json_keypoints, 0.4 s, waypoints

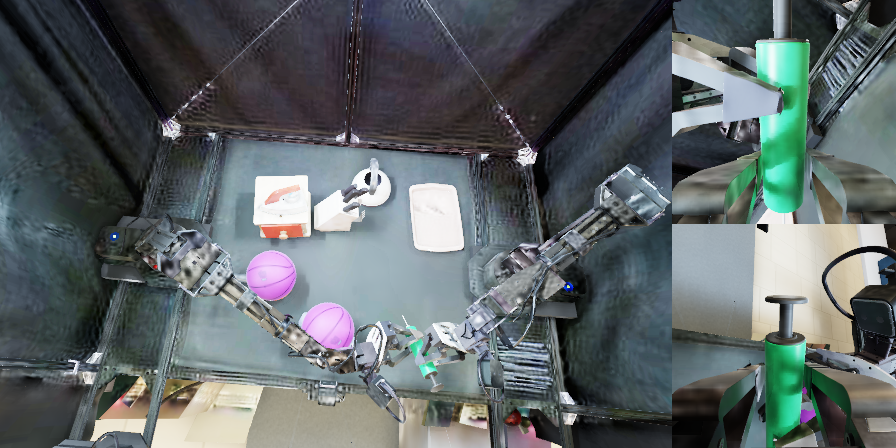R -246 -197 222, -55 55 -63, 1 76 65, 29. L -204 -183 199, 22 -94 -25, -48 12 -87, 24. Camera -296 0 1042, 39 1 -92, 8 -100 2
{"right": {"points": [-180.2, -263.3, 297.9, -246.0, -215.8, 206.2, -245.6, -178.9, 238.0]}, "left": {"points": [-230.8, -70.3, 228.7, -214.4, -180.7, 179.3, -193.3, -185.9, 217.8]}}

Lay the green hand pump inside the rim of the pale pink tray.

{"right": {"points": [-179.9, -263.4, 297.9, -245.5, -205.1, 215.6, -245.4, -189.9, 228.6]}, "left": {"points": [-230.4, -70.5, 228.7, -219.7, -179.4, 168.7, -187.0, -187.5, 228.3]}}
